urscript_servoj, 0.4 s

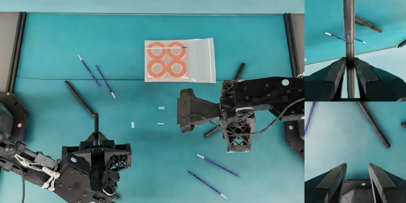R joints 3 -5 23 1 82 1, -15 -184 149, 1 -18 -98, 100 1 1, 26. L joints -26 18 13 29 92 56, -46 146 107, 66 22 -72, -8 97 22, 9. Camera -167 7 801, 30 0 -95, 1 -100 0
servoj([0.0585, -0.0808, 0.4092, 0.0095, 1.4247, 0.0223]) # right
rq_move(148) # right
servoj([-0.4572, 0.3129, 0.2352, 0.5146, 1.6077, 0.9802]) # left
rq_move(219) # left

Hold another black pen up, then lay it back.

rq_move(147) # right
servoj([-0.5187, 0.4530, 0.1178, 0.7529, 1.7186, 0.3550]) # left
rq_move(255) # left
